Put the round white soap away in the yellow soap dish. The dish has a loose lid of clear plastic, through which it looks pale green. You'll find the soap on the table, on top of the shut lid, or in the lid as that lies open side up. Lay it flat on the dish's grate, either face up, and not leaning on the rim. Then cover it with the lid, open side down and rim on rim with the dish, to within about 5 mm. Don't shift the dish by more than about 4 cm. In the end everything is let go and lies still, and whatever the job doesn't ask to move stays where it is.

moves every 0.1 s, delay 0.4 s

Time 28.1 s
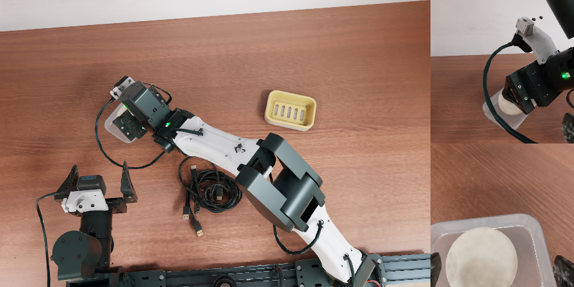C571 R445680342443564552567500574084 L440653297492510599600505508096

R489498499
R489498499
R491499498
R494500498
R497500499
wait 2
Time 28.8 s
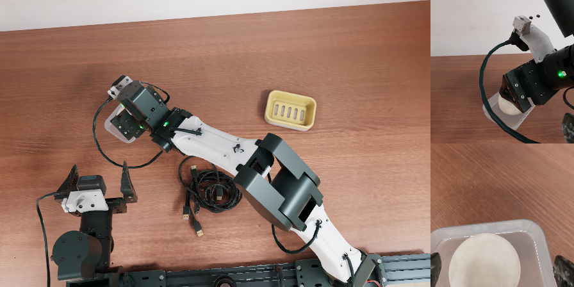C571 R443679342442563551566500575084 L440653297492510599600505508096

hold
R499503499
R498506497
R497508496499500499500
R496509495
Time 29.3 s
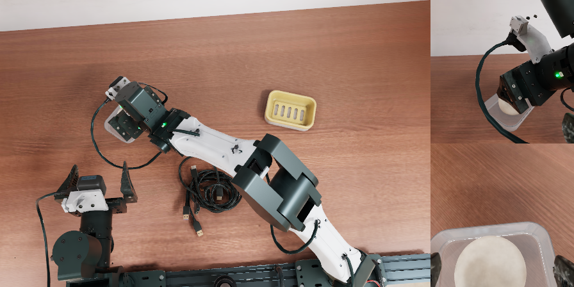C571 R443679342441563551566500575084 L440653297492510599600505508096

R497506497
R499505499499501499500
R500505500
R501507501499501499500
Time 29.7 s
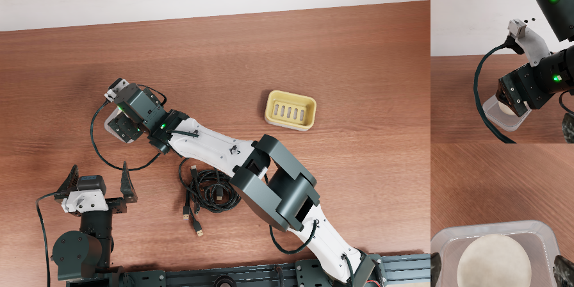C571 R442681340441564550565500576084 L440653297492510599600505508096

R502509501
R502510501499501499500
R501507501
R501504501
